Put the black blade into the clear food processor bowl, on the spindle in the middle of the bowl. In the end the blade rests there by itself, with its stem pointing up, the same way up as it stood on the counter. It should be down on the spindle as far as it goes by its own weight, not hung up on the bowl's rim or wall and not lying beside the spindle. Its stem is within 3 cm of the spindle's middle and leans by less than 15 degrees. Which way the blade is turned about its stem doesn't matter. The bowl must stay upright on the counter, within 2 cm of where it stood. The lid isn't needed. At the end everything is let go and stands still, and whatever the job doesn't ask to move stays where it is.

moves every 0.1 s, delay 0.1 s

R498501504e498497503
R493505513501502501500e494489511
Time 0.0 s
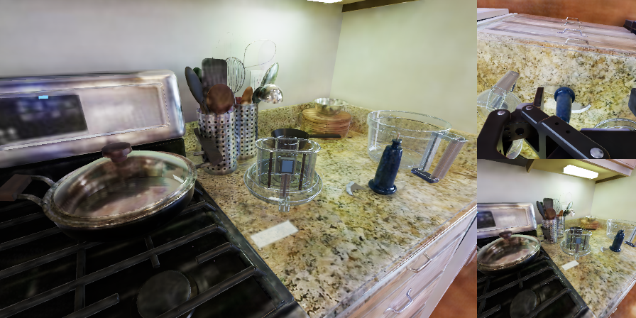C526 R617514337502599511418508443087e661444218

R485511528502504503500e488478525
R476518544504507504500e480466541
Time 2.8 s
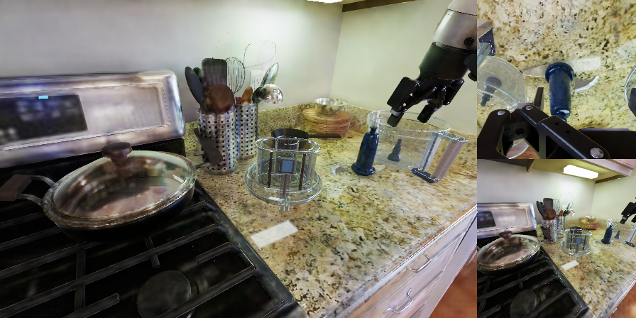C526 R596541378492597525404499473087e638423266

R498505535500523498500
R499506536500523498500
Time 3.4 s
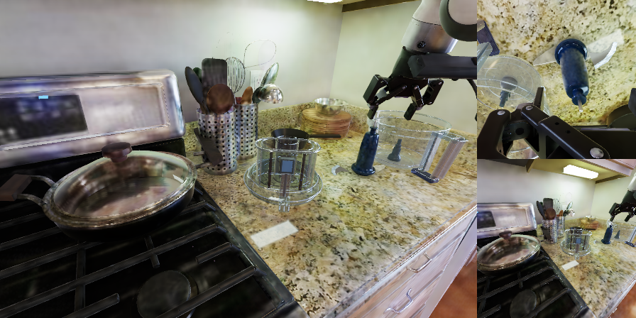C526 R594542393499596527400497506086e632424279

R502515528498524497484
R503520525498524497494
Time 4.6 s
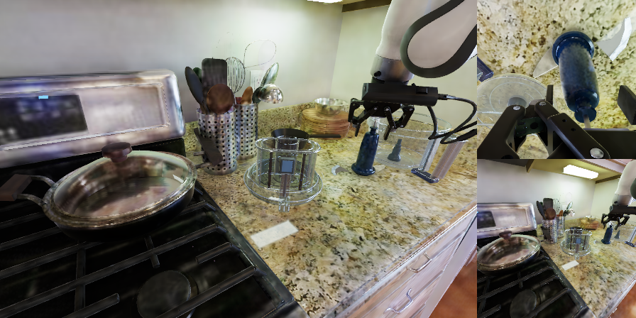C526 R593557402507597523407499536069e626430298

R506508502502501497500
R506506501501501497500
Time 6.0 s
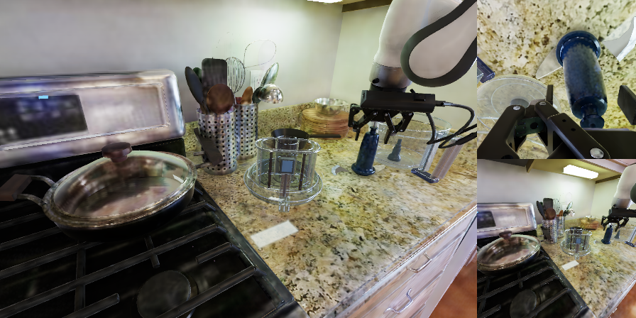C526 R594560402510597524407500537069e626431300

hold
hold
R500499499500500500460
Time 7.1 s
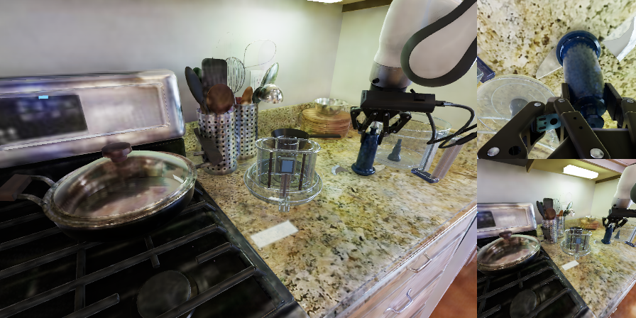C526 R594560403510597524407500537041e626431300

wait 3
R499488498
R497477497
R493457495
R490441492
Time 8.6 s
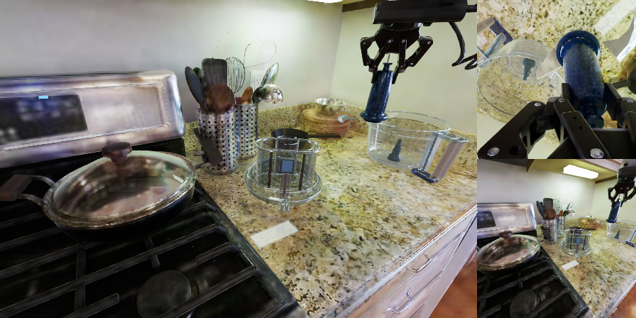C526 R591517400511596527408500538041e631424278

R535495521497498502490
R538503523496498501490
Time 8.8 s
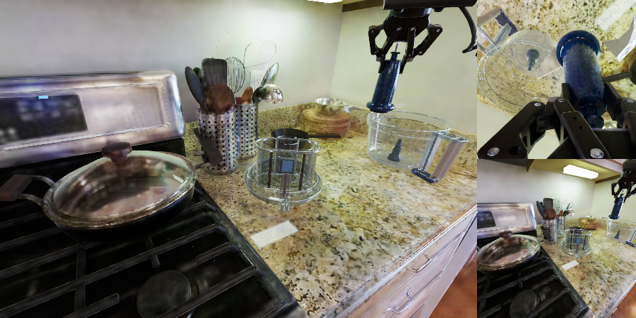C526 R596513402511596527408500538041e632424276

R536505525497498502490
R533506527497498502490
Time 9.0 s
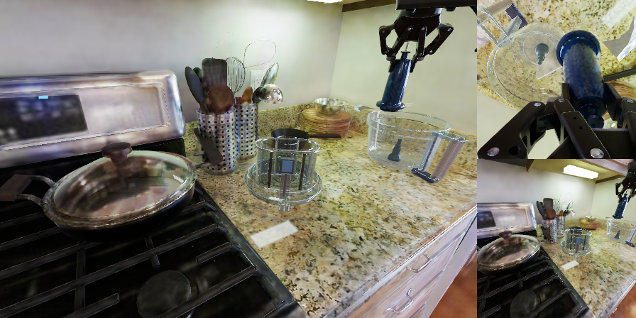C526 R604514405512596526408501538041e633424277

R532506530498498502490
R531506533498498502490
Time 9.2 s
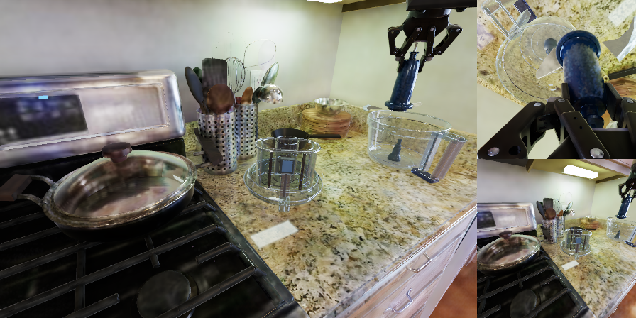C526 R610514407512596525408502539041e634424278

R529506533499498503490
R519506528499498503490
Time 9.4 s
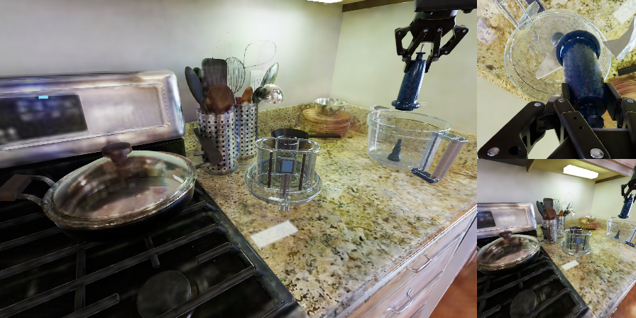C526 R616514410513596524408502539041e634424280

R515505526500497503490
R511505524500497503490
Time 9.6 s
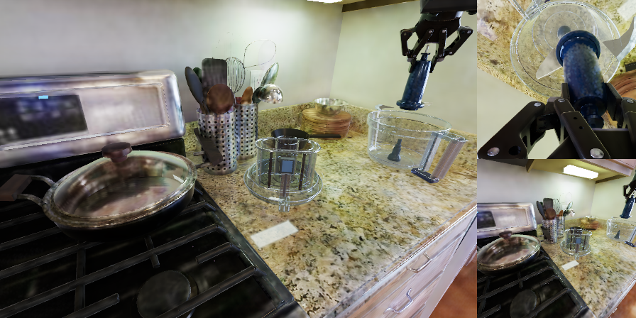C526 R621515413512596524408502539041e634424282

R510504523500497503490
R510504521500498503490
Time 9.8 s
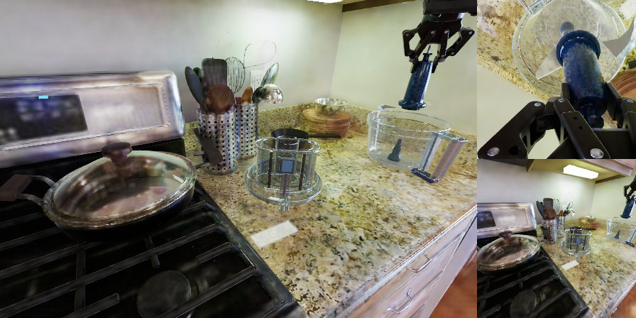C526 R623515414512596524408502539041e634425283

R508504520500498502490
R506504519500498502490
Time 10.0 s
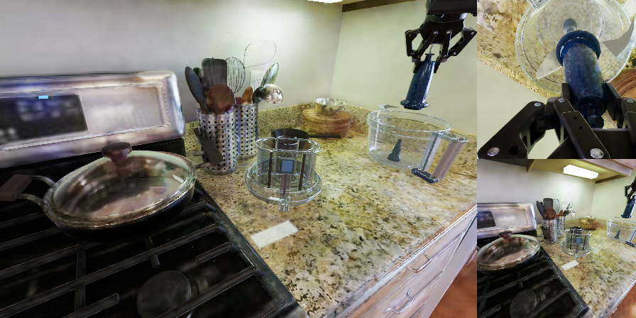C526 R626515415512596524408502539041e634425284

R504503518500498502490
R503503518500497503490
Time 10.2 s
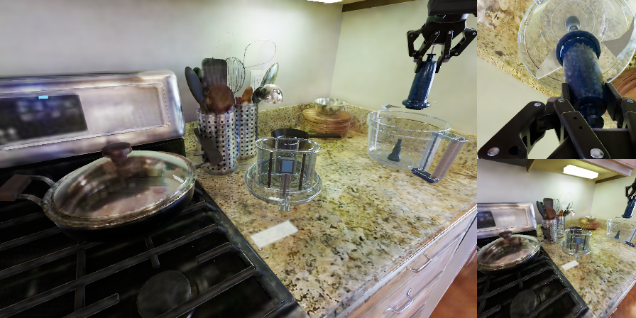C526 R627515416512596524408502539041e634425285

R504503518500497503490
R504504517500498503490
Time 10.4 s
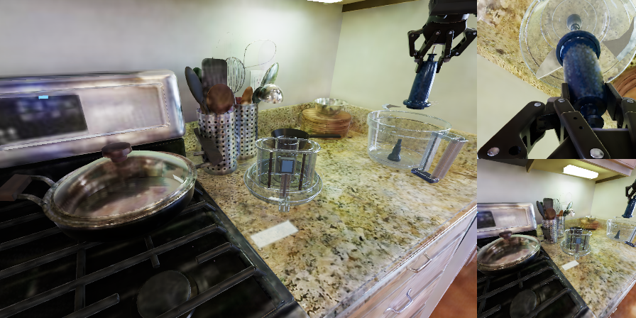C526 R628515417512596524408502539041e635425286

R501504516500498502490
R498504515500498502490
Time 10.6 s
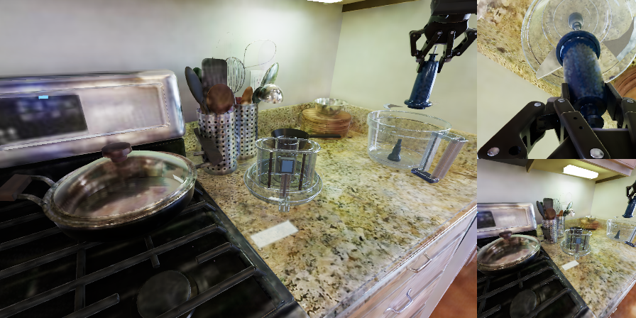C526 R630515418512596523408502539041e635425286

R496503514500498502490
R496503513500498502490
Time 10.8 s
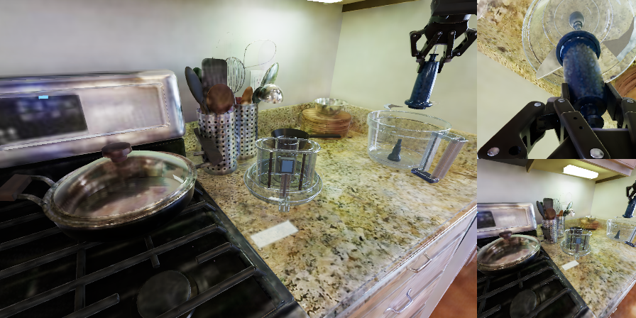C526 R630516418512596523408502539041e635425287

R496503512500498502490
R496503512500498502490
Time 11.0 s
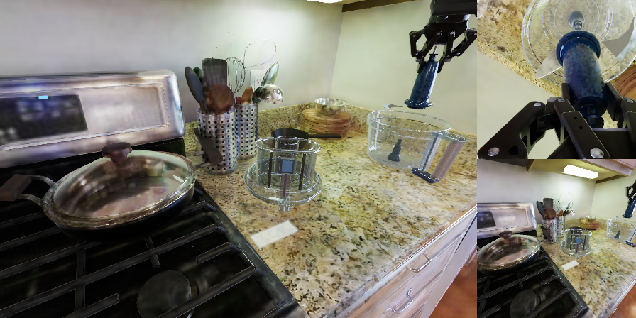C526 R630516419512596523408502538041e635425287

R496503511500498502490
R498502508
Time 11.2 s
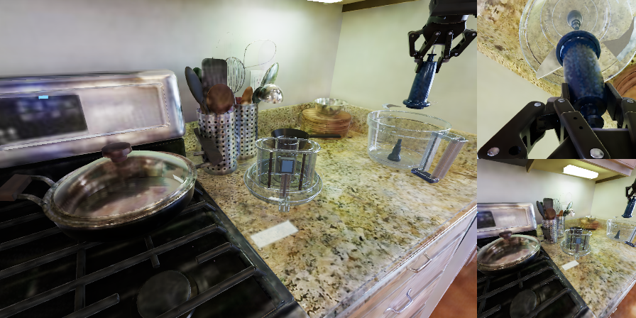C526 R629516420511597524407501537041e634426288

R499501505
hold
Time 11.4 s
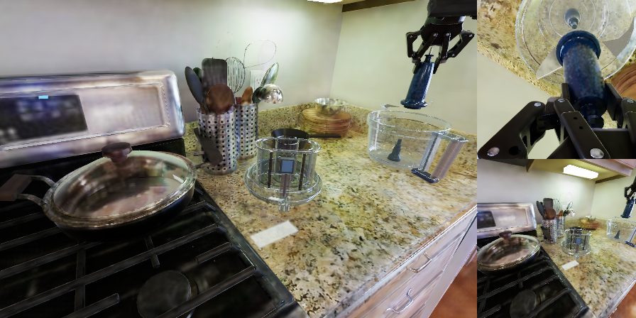C526 R629516421510597523407501537041e634426289

hold
R498499498
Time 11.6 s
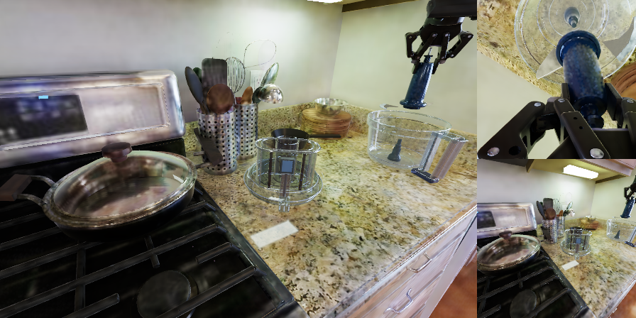C526 R629517422510597524407501537041e634426290

R499499497
R500499497
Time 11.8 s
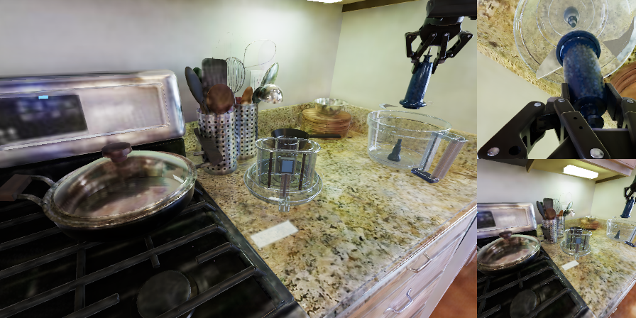C526 R629516422510597524407501537041e634426290

R500499497
R500499497
R500499497
R500499497
R500499497
R500514498
R499529500
R499542501
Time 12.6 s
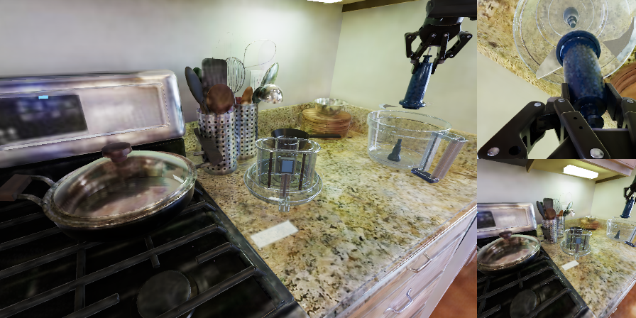C526 R629518422510597524407500536041e634426290

R500552502
R500556503
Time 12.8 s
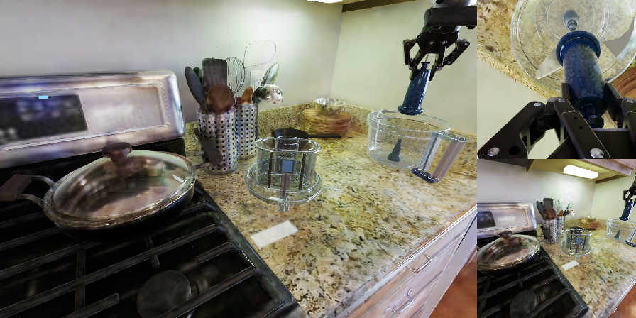C526 R628524421509597524407500536041e634427292

R501555503
R501551503
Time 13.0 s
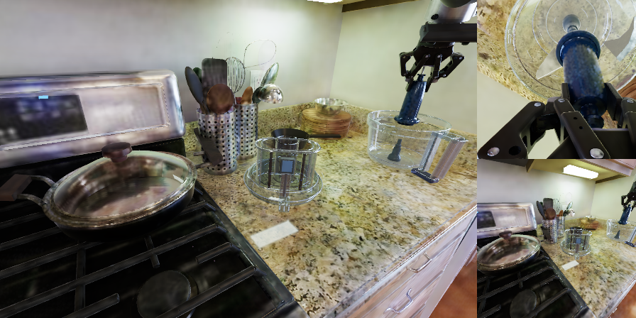C526 R628530421509597523407500536041e633428294

R501544503
R502537503
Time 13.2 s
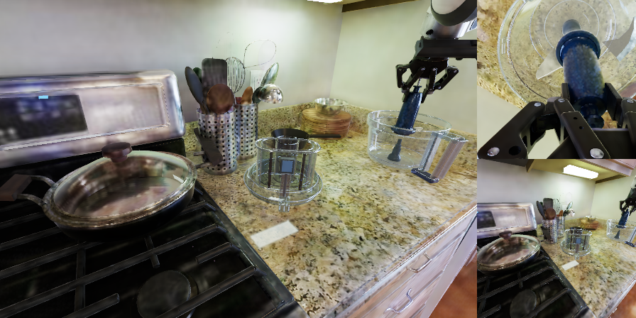C526 R628538421508597523407500536041e633429297

R502530503
R503525503
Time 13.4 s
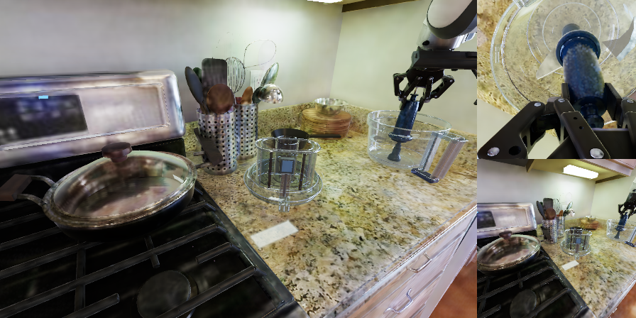C526 R628543421508597523407499536041e633430300

R503521503
R503515503
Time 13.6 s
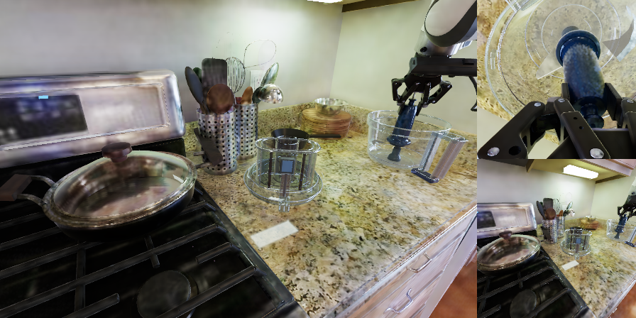C526 R628547421508597523407499536041e632431302

R504513502
R504513502
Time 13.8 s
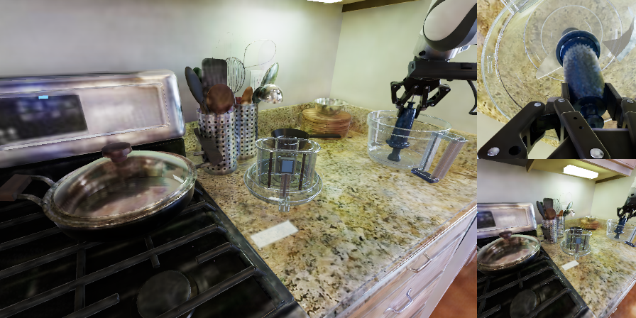C526 R628548422508597523407499536041e632431302

R503514502
R503515502
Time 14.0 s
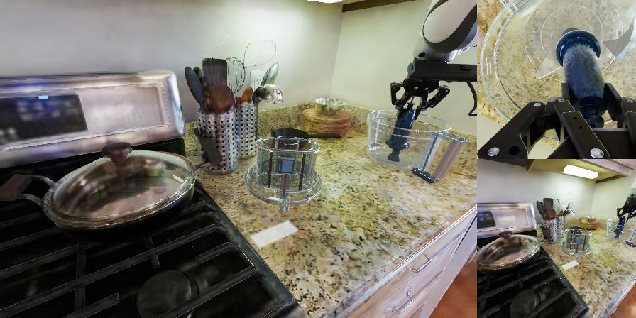C526 R628549422508597523407499536041e632431303

R503516501
R503514501
